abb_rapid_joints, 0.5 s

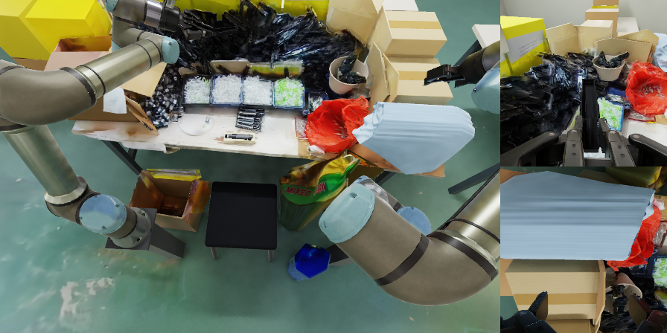R joints 45 -126 110 -94 -70 -40, 378 -529 424, 48 3 -88, -1 100 3, 88. L joints 72 -71 92 -156 -137 219, 649 196 377, 23 -85 -48, -97 -24 -4, 21. Camera -189 0 972, 44 3 -90, 5 -100 -1
T_ROB_R: MoveAbsJ [45.3,-126.1,109.8,-94.4,-69.5,-40.3], vmax, fine, tool0;
T_ROB_R: g_MoveTo 87.6;
T_ROB_L: MoveAbsJ [71.7,-71.1,91.7,-156.5,-136.9,219.0], vmax, fine, tool0;
T_ROB_L: g_MoveTo 20.7;

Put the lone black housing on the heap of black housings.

T_ROB_L: MoveAbsJ [72.8,-51.5,65.5,-136.7,-130.3,248.5], vmax, fine, tool0;
T_ROB_L: g_MoveTo 0.3;
